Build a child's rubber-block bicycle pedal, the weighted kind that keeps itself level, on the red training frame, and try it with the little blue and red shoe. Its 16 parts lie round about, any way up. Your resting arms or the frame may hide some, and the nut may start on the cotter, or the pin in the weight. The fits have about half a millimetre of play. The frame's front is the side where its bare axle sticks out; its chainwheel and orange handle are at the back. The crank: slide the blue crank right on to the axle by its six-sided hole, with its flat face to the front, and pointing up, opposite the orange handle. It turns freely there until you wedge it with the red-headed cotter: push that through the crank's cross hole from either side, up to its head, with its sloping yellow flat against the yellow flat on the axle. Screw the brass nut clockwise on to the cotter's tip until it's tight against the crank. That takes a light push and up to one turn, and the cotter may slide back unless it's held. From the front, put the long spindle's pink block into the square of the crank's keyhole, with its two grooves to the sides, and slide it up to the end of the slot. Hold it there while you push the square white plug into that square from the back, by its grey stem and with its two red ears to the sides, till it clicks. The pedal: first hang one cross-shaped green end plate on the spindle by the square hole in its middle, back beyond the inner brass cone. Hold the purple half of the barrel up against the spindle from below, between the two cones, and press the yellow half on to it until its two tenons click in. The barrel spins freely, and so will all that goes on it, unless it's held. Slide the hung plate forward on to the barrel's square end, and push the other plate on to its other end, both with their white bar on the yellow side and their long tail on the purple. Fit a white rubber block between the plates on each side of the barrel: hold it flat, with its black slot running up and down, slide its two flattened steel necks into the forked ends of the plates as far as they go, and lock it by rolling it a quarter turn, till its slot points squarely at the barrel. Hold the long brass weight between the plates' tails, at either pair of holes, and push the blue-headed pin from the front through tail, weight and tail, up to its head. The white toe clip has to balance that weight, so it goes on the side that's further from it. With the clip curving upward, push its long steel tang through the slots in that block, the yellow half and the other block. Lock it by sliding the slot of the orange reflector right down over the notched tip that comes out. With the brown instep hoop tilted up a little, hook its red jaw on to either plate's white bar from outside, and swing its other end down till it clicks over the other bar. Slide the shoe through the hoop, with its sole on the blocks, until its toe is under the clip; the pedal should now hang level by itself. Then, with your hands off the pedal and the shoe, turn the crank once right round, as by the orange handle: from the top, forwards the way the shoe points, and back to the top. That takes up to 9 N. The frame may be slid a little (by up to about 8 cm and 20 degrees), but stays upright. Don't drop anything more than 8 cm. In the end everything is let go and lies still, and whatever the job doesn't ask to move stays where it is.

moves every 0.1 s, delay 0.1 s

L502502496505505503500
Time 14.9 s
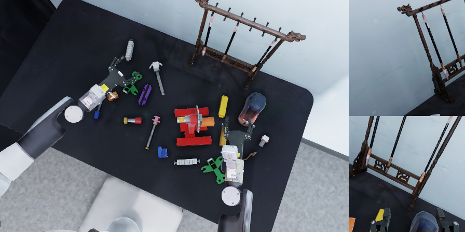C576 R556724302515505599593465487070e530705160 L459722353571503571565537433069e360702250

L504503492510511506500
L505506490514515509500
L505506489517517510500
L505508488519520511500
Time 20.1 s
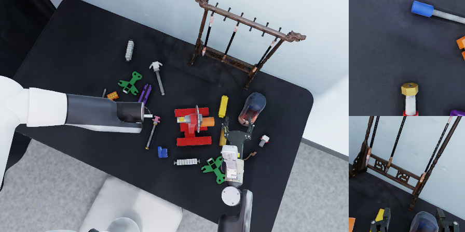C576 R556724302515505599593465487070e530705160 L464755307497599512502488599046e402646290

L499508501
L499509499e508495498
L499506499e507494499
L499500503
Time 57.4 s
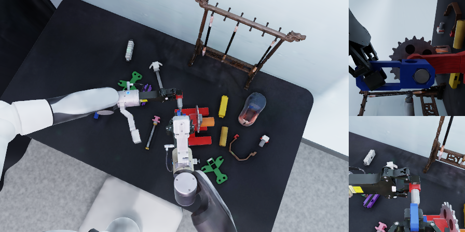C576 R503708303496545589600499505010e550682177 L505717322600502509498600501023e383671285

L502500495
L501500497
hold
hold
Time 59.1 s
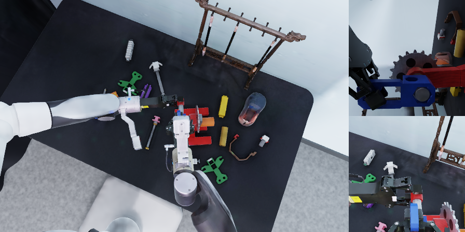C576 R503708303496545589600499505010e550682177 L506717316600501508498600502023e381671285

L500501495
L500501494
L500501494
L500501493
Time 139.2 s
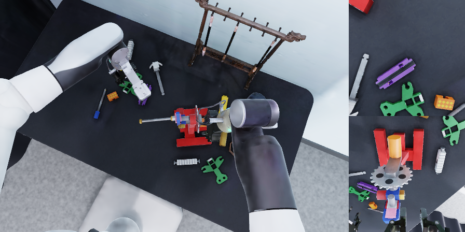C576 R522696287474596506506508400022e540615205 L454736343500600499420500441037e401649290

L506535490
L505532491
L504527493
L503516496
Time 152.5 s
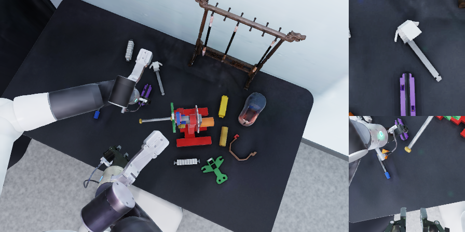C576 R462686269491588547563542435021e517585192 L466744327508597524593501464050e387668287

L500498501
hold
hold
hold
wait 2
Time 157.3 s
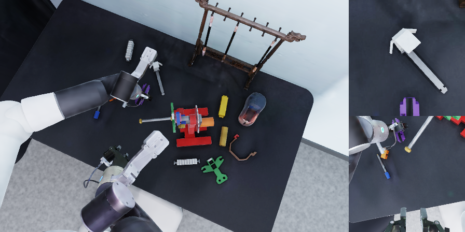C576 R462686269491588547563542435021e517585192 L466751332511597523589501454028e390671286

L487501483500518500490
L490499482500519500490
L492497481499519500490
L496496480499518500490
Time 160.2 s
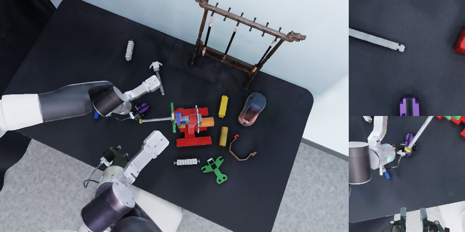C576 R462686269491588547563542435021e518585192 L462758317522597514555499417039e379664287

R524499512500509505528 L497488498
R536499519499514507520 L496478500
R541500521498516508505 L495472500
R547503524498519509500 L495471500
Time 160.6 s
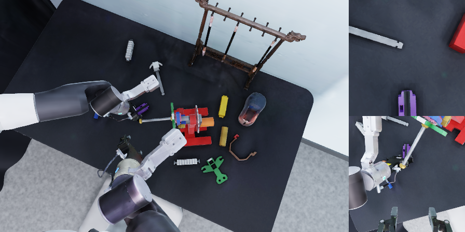C576 R473685275492587548551545427048e523587191 L461753316522597513555499417039e376662287

R550505525498521510500 L495473500e491479503
R552508526499523511500 L497483501e496482503
R552510527499523511500 L498492504
R551514526499524511500 L499498502
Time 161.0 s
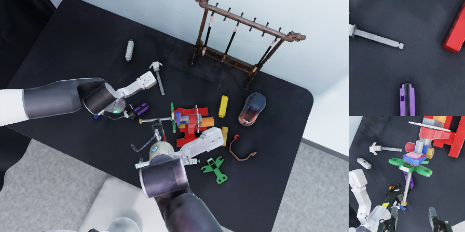C576 R492687285494587549521549415049e531594191 L459745315522597513555499417039e373656288

R551516527499525511500e527532509 L500498502
R550520525499525512500e528537511 L500498502
R547524525499526513500 L500499502e503490502
R546526524499527513500 Le503489503
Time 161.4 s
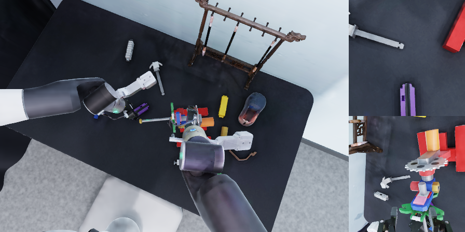C576 R513693296498587550482549414049e540605194 L459745315522597513555499417039e373656288

R545528524499527513500e516538514 L501498501
R544533523499528513500e515543515
R540537522500529514500
R536541520500530513500
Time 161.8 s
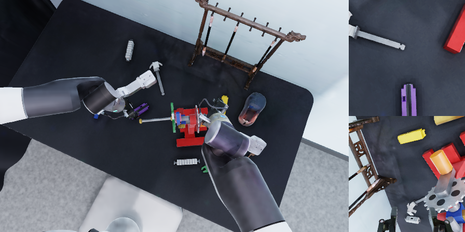C576 R531703306502586550442542430049e545619200 L459744316522597514555499417039e374654289

R534544519500530513500
R527547516500529514500 Le503491502
R524549514500530514500 Le503490502
R517552512501530514500
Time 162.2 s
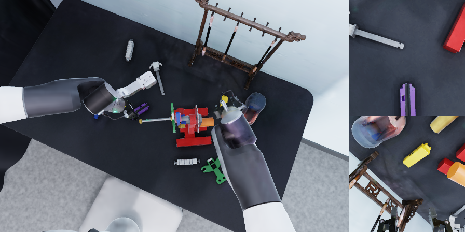C576 R544718314507586550411528463049e546634207 L459745315522597514555499417039e374652289

R512554510501529514500
R506553506501527514500
R501549504501524513500
R497543502501520511500
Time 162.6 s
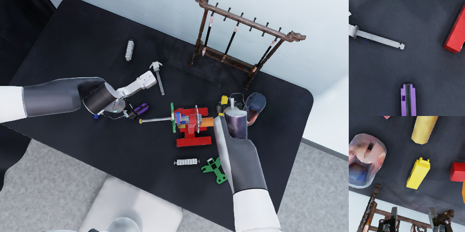C576 R550737318510587549401510503049e543651212 L459744316522597514555499417039e375651289

R495538500501517509500
R495523499500510505500 Le502493501
R497510498499503501500 Le502494501
hold
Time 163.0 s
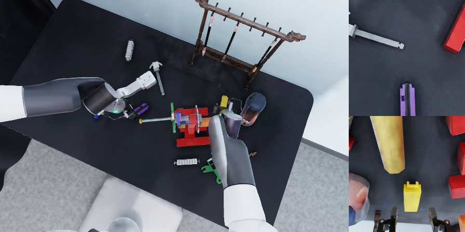C576 R548749319511587548402501522049e539660214 L459744315522597514555499417039e375650289

hold
hold
hold
hold
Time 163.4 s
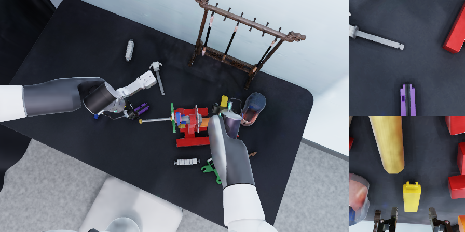C576 R548749319512587548403501522049e539660215 L459744315522597514555499417039e375650289

hold
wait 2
R502507503
R503511505501500501500
R502511504
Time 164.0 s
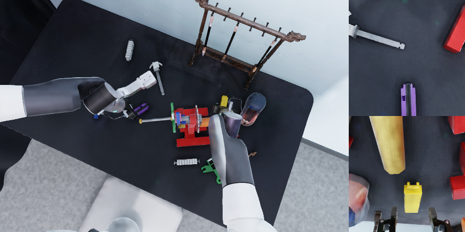C576 R549750320511587548403500522049e538661215 L459744316522597514555499417039e375650289

R502509503
R501508504
R500508503
R501508503
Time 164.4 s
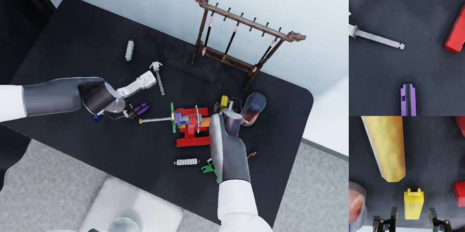C576 R549753321511587549403500523049e534663218 L459744315522597514555499417039e375650289

R501506503
R501505503
R501506503
R500505502
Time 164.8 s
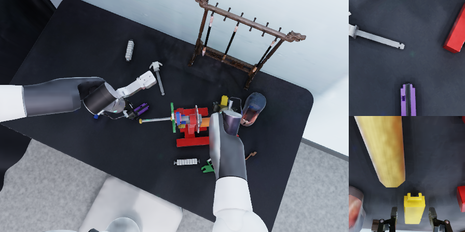C576 R550755323511587549403500523049e532665219 L459744315522597514555499417039e375650289

R500502500
hold
hold
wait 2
R500500500500499500460
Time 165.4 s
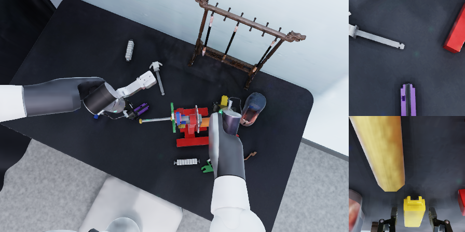C576 R550756323511587548403500523049e530666220 L459744315522597514555499417039e375650289

R500500501500499500460
R501499501500500500462
R500499500500500500475
R500500500500500500475
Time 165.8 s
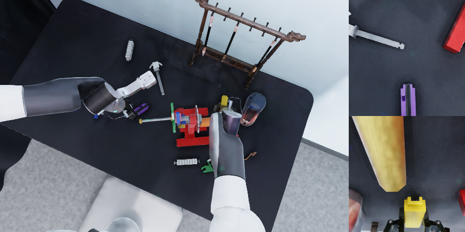C576 R550757323511587548402500522026e530666220 L459744315522597514555499417039e375650289

R499500501500500500475
hold
hold
hold
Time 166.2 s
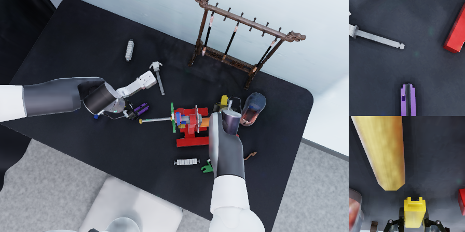C576 R550756323511587548402500522026e530666220 L459744315522597514555499417039e375650289

hold
R500495500 L497502499503500497511
R500489500 L494504497505500493511
R500479499 L488508493506500490508
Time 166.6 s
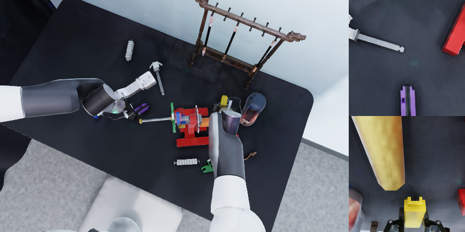C576 R549756323511587548402500522026e531665220 L460744316526595517555500416045e372650289

R500473498 L486510491508500488500
R500471496 L484511489508499486500
R499472495 L483512488508499486500
R500483497 L482513489508499487500
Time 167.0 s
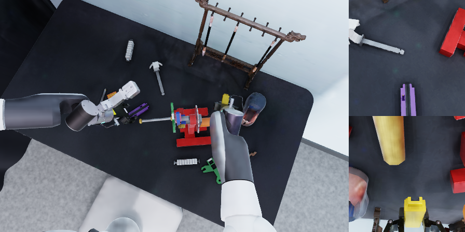C576 R549746321511587548402500522026e537660217 L456746314544585529555500416050e359653284

R500493500 L483513488508500487500
L483513489508500487500
L483513489507499488500
L487511492504499493500
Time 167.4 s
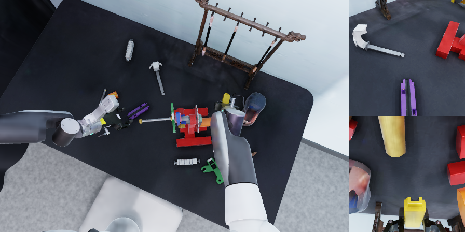C576 R549744321511587548402500522026e539658215 L452749311561569540555500416050e349656278

L489509493503500495500
L492506496504500493500
L489509495504499494500
L490508495503499495500
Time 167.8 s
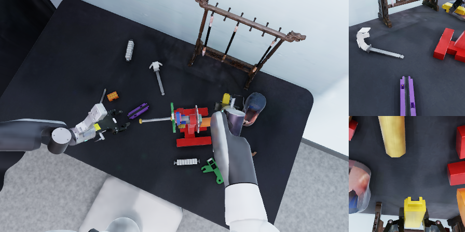C576 R549744321511587548402500522026e539658215 L449751308568559544554499416050e346659275

L490508497503499495500
L490507497504499495500
L491508496504500496500
L494506497
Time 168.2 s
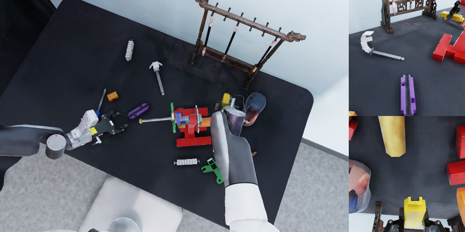C576 R549743321511587548402500522026e539658215 L447752307573550547555499416050e345661274

L497505499
L498502500
L498502501
L498502501
L498501501
hold
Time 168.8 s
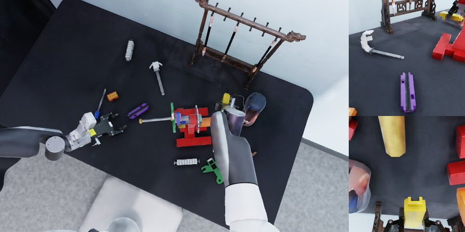C576 R549743321511587548402500522026e539658215 L446753307573549547555500416050e346662274

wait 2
L509501506501499501500
L517501511502499502500
L520500510
L516500510
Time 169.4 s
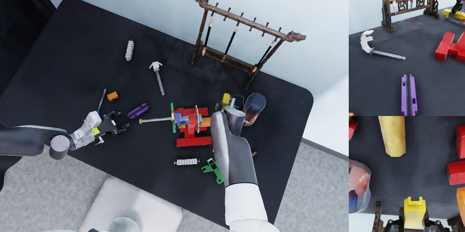C576 R549743321511587548402500522026e539658215 L449754309571550549556502417050e348664275

L512503508
L512503507
L510502505
L508502504501500500500
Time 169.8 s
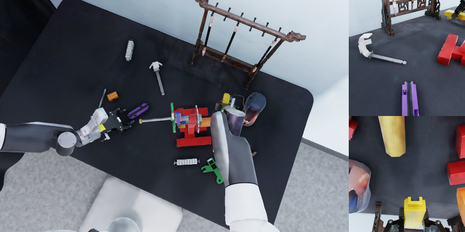C576 R549743321511587548402500522026e539658215 L454755312571550549556503417050e352665277

L506501502
L505502502
L505503503
L506504503
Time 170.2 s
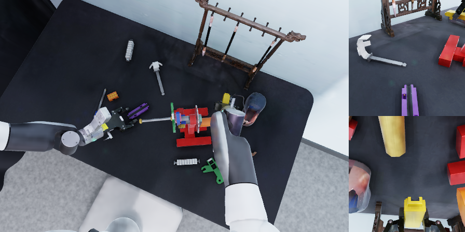C576 R549743321511587548402500522026e539658215 L456756314571550550556504417050e354667278

L506503501
L504501500
L502500499
hold
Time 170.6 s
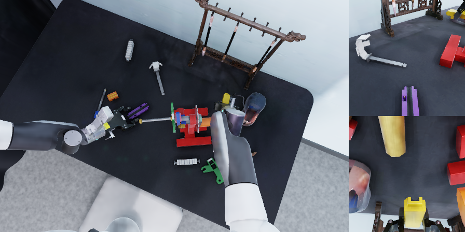C576 R549743321511587548402500522026e539658215 L457757314571550550556504417050e356667278

hold
L501500499500501500460
L501500499500501500460
L500500500500500500460
L500500500500500500472
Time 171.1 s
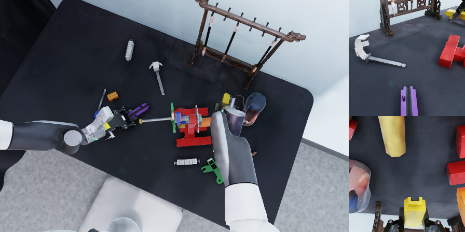C576 R549743321511587548402500522026e539658215 L457757314571550550556503417028e356667278

L500500500500500500472
L500500500500500500472
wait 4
R499488494502496500490 L500493500
R498477487503491499490 L500486500
R499466481503487498490 L503473499501503500490
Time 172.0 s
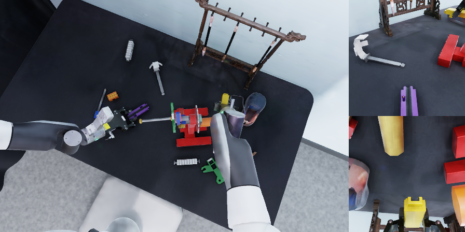C576 R548741319509586550402500518026e542656212 L457756313571550549555503417028e355666278

R496462478504485497490 L506465497503505499490
R493456473505481496490 L512458491506510499490
R491454470506479496490 L516457486507513499490
R487454468507477495490 L519455485508515499490
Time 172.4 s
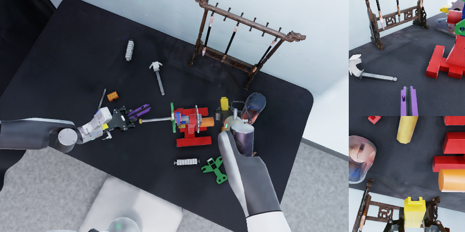C576 R544725310499583556400504493026e552646198 L460743310576548543546508411028e350660278

R483457467507475494490 L520456483508516499490
R477462467507473494490 L520456483508517499490
R474464468507473493490 L520455483509517499490e490490495
R469470470507472492490 L519459487508514498490e493493496
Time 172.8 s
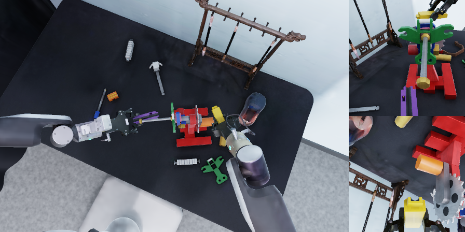C576 R535709297483577561411515457026e558637182 L468727302585544529523518404028e347654277

R465473473508471491490 L518464489506512498490
R460479476507471491490 L516476494504508499490
R457482479507471490490 L516481499503504499490
R453486485506470489490e499495502 L513489500
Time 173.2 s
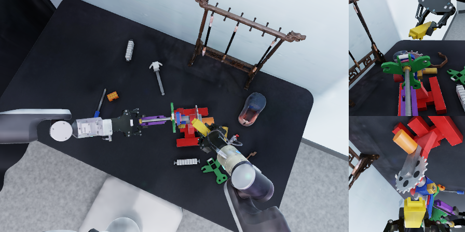C576 R520699287468574559439531427026e559632173 L475716298589542519509524403028e347652277

R451488489506471489490e497492512 L511491502
R450490495505473491490 L506495502
R453492497503476490490 L503496501
R461494502503480491490 L501497502
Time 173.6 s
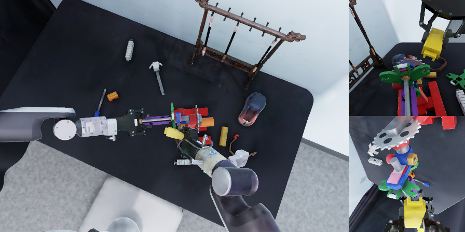C576 R501694283457575550477544413026e558629177 L478714298589542518508524403028e349652278

R466494505503483493490 L501497502
R482498503501492496490e490484516 L500498501
R494499502e494487506
hold
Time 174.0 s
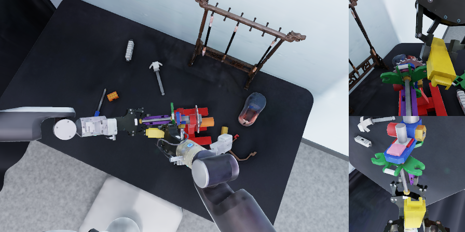C576 R490692284454577544496548412026e555624185 L478714298589541518508525403028e349652278

hold
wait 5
L500498500
L500497500500499501490
L499496500
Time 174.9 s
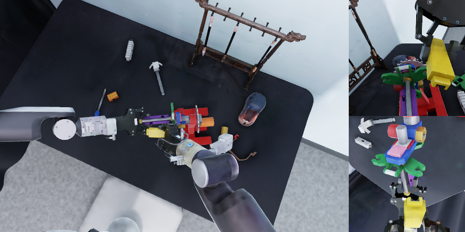C576 R490692284455578544497547412026e554623185 L478713298589541519509525404028e348651278

L499495499
L499496499
L500496499
L500496499
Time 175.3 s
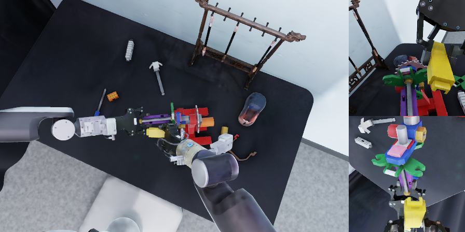C576 R490692284455578544497547412026e554623185 L478711298589542519509525404028e348651278

L500496498
L500497498
L500497499
hold
